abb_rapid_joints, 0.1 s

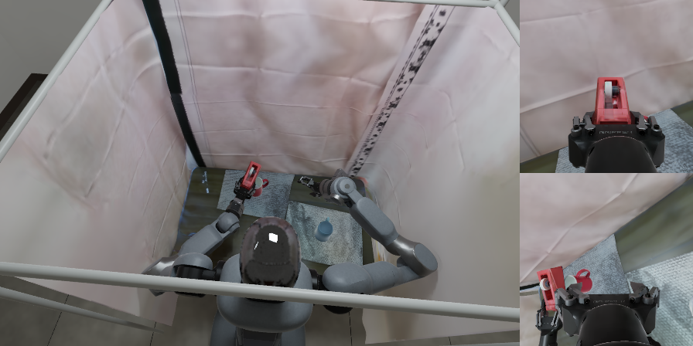R joints -16 30 -22 115 154 -15 64, 505 -155 240, 44 39 -81, -34 -76 -55, 90. L joints 64 -54 6 -107 -27 14 -27, 578 114 153, 95 -23 -22, -27 -94 -19, 62. Camera -187 18 1431, 53 3 -85, 8 -100 2
T_ROB_R: MoveAbsJ [-15.6,30.2,-21.8,115.1,154.5,-14.6,64.2], vmax, fine, tool0;
T_ROB_R: g_MoveTo 90.3;
T_ROB_L: MoveAbsJ [64.2,-53.6,6.3,-106.9,-26.8,14.5,-26.5], vmax, fine, tool0;
T_ROB_L: g_MoveTo 61.9;

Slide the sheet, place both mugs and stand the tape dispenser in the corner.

T_ROB_R: MoveAbsJ [-17.0,28.4,-20.8,116.1,154.5,-15.0,62.2], vmax, fine, tool0;
T_ROB_R: g_MoveTo 89.8;
T_ROB_L: MoveAbsJ [67.5,-52.5,1.1,-107.5,-29.0,14.0,-25.0], vmax, fine, tool0;
T_ROB_L: g_MoveTo 21.8;
